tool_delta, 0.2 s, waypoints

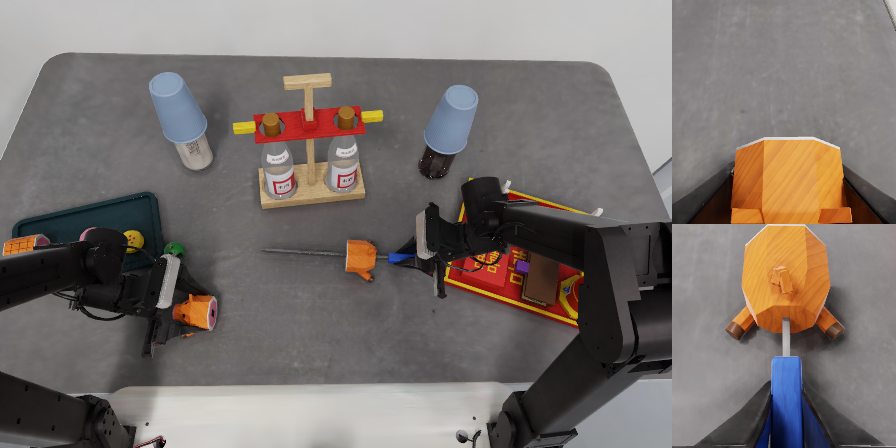R 141 720 303, -71 71 4, 5 0 100, 16. L -206 721 199, 74 67 -2, -3 0 -100, 54. Camera 747, 3 89 46, 100 -3 0

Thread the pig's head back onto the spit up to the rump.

R500500500500500500484 L500500500500500500459
